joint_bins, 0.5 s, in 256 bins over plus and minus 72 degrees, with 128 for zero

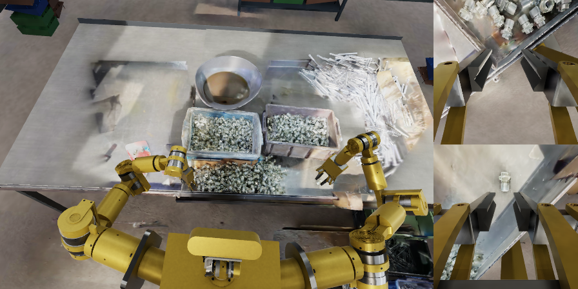R joints -55 32 80 -96 62 119 77, 438 -497 68, 0 0 -100, -78 -63 0, 25. L joints 24 83 -27 -95 -66 115 -56, 351 187 74, 0 -1 -100, -60 -80 1, 39. Camera -91 15 1313, 49 3 -87, 8 -100 1

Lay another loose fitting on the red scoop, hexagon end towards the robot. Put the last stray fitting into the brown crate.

127 128 128 128 128 127 128 71 129 128 129 129 129 127 129 111
